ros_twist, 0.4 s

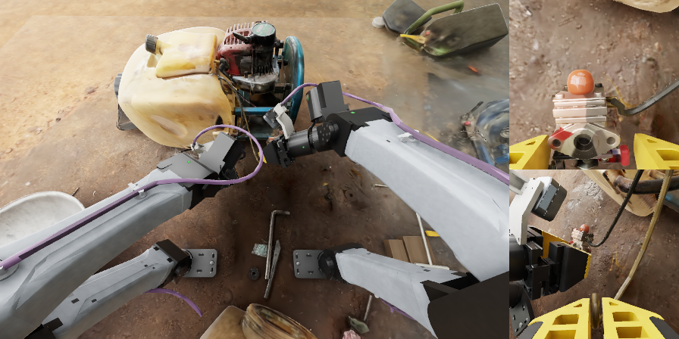R 274 -20 162, 9 80 -60, 71 -47 -53, 4. L 244 110 69, 41 8 -91, 36 -93 7, 52. Camera 57 2 557, 39 0 -92, 1 -100 0

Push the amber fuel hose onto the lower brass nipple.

right_twist: {linear: {x: 0.000, y: 0.000, z: 0.000}, angular: {x: 0.00, y: 0.00, z: 0.00}}
right_gripper: {position: 0.000}
left_twist: {linear: {x: 0.013, y: 0.010, z: 0.044}, angular: {x: 0.05, y: -0.38, z: -0.60}}
left_gripper: {position: 0.041}
